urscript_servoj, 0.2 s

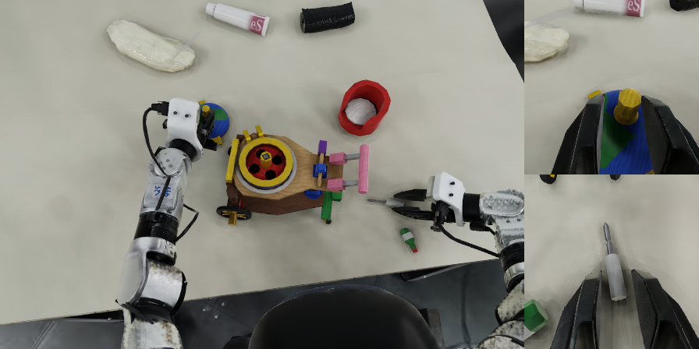R joints -36 -58 44 54 50 -30 75, 275 -231 9, 34 79 -52, 92 -40 0, 21. L joints -65 28 -30 59 -39 4 -13, 488 109 59, 88 -35 -32, -37 -93 0, 27. Camera 94 49 686, 37 -5 -93, -13 -99 0
servoj([-0.6203, -1.0042, 0.7708, 0.9436, 0.8659, -0.5230, 1.3119]) # right
rq_move(189) # right
servoj([-1.1381, 0.4835, -0.5188, 1.0246, -0.6877, 0.0664, -0.2190]) # left
rq_move(172) # left

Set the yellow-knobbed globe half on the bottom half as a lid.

servoj([-0.6209, -1.0043, 0.7709, 0.9430, 0.8657, -0.5210, 1.3116]) # right
rq_move(194) # right
servoj([-1.1427, 0.4845, -0.5227, 1.0299, -0.6849, 0.0662, -0.2263]) # left
rq_move(179) # left
